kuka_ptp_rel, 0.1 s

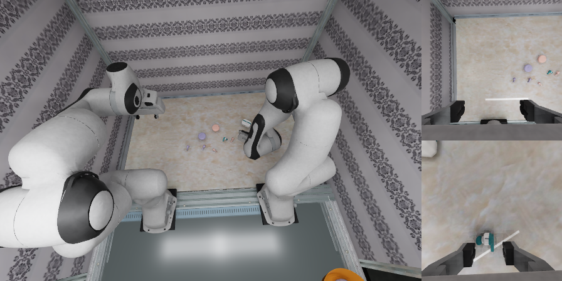R joints 15 19 -4 -170 -9 189 97, 285 -239 28, 1 1 -100, -53 -85 -1, 36. L joints 0 -39 0 -158 1 121 46, 333 309 328, 2 1 -100, -2 -100 -1, 78. Camera -191 -2 981, 49 1 -87, -5 -100 -5

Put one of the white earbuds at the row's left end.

R: PTP_REL {A1 0.05, A2 0.01, A3 -0.01, A4 0.00, A5 0.05, A6 0.03, A7 0.21}
R: GRIP(30.2)
